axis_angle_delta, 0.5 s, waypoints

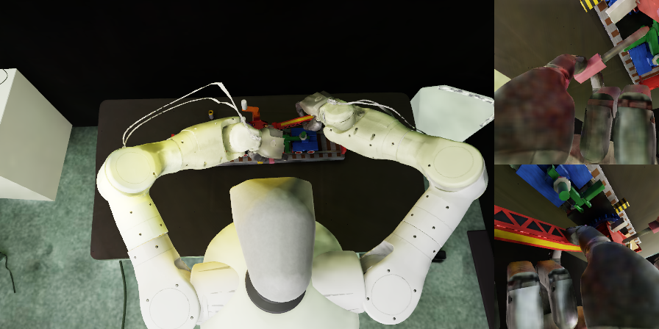R 519 -150 185, 3 18 -98, -100 -7 -4, 14, tips -28 -86 195, -26 -105 196, -15 -76 99, 4 -80 92, 22 -87 79. L 405 -36 167, 11 -1 -99, 11 -99 2, 14, tips -31 93 191, -30 114 191, -12 79 97, 5 80 91, 24 86 80. Camera 3 52 1301, 32 -1 -95, -7 -100 -1

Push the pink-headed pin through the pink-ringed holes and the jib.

right position: 0.0 0.7 0.0; rotation: -0.04 -0.99 -0.15 0.1; gripper: 0.0; thumb: 0.0 0.0 0.0; middle: 0.0 0.0 0.0; ring: 0.0 0.0 0.0
left position: 0.0 0.0 0.0; gripper: 0.0; thumb: 0.0 -0.1 0.0; index: 0.0 -0.1 0.0; middle: 0.0 0.0 0.0
